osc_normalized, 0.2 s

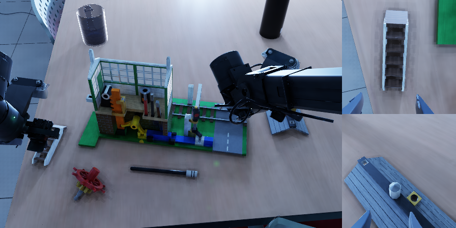R 513 -232 68, 60 -62 -50, -72 -69 0, 35. L 389 288 70, 35 -8 -93, -22 -98 0, 51. Camera -55 22 601, 70 -2 -72, -3 -100 0

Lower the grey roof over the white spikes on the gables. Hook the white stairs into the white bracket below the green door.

[0.017, -0.025, -0.017, -0.001, 0.001, 0.002, 0.18, 0.011, -0.001, -0.017, 0.011, 0.001, 0.001, -0.20]
